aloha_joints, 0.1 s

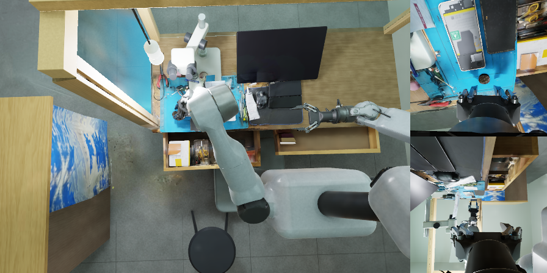R joints 45 20 -119 112 -112 -33 37, 308 -41 184, 0 99 -17, -100 0 0, 89. L joints 113 69 -18 -104 -45 17 22, 381 506 50, 2 44 -90, -98 17 6, 47. Camera 144 357 1164, 10 0 -100, -3 -100 0
[1.975, 1.209, -0.306, -1.820, -0.791, 0.300, 0.389, 0.52, 0.787, 0.357, -2.076, 1.954, -1.949, -0.581, 0.654, 1.00]

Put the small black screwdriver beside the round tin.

[1.971, 1.211, -0.306, -1.827, -0.790, 0.301, 0.389, 0.54, 0.787, 0.357, -2.076, 1.954, -1.949, -0.581, 0.654, 1.00]
